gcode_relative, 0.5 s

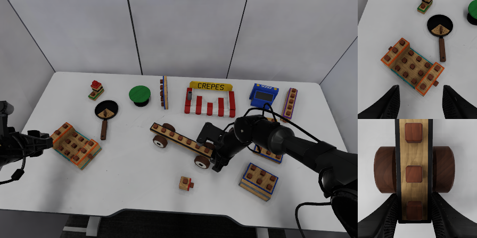R 314 -104 66, 11 23 -97, 92 -40 0, 31. L 236 345 256, 63 10 -77, 18 -98 1, 42. Camera 20 -8 695, 56 4 -83, 7 -100 0

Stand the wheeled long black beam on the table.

T1 G91 G1 X-0.2 Y-0.2 Z-3.3 A0.0 B0.0 C0.0 S0.0
T2 G91 G1 X-0.6 Y0.0 Z-0.8 A0.0 B0.0 C0.0 S43.2
